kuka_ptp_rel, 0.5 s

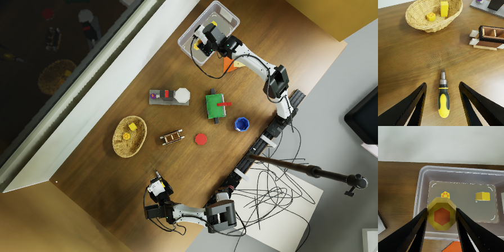R joints -2 127 115 -43 -1 -3, 573 -258 165, 57 0 -82, 3 -100 2, 47. L joints 46 93 52 -28 39 59, 305 415 104, 65 -24 -72, -35 -94 0, 54. Camera 314 157 1424, 4 -5 -100, -77 -64 0

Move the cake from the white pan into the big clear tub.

R: PTP_REL {A1 -5.35, A2 6.60, A3 8.47, A4 -1.22, A5 -0.43, A6 -0.18}
R: GRIP(3.4)
L: GRIP(54.7)
